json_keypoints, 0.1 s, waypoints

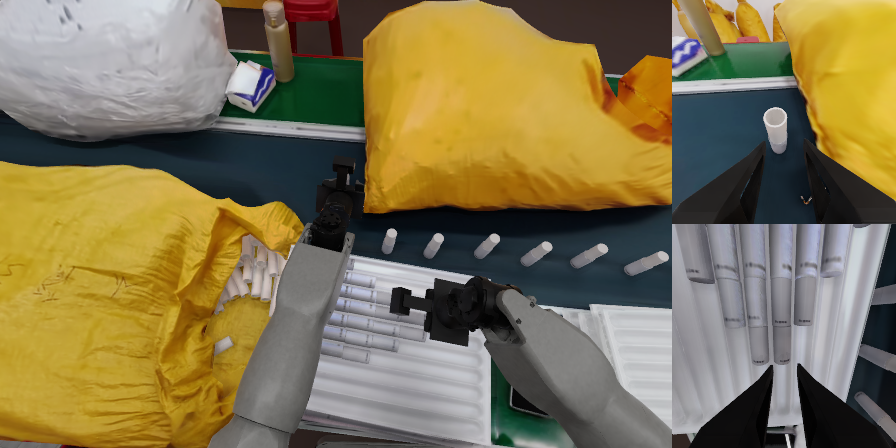R 453 -13 74, 11 18 -98, 98 -16 8, 28. L 759 146 56, 85 -16 -49, -18 -98 1, 45. Camera 315 157 767, 43 2 -90, 1 -100 -1
{"right": {"points": [439.9, -34.5, 190.8, 429.5, -9.0, 71.6, 477.0, -16.9, 75.5]}, "left": {"points": [656.6, 166.0, 115.6, 753.2, 114.3, 56.7, 765.2, 178.4, 56.2]}}

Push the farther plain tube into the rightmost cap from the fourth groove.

{"right": {"points": [439.8, -32.3, 189.2, 428.9, -5.9, 70.2, 476.9, -14.1, 74.0]}, "left": {"points": [598.3, 191.7, 148.6, 690.1, 132.5, 88.9, 707.5, 196.6, 88.8]}}
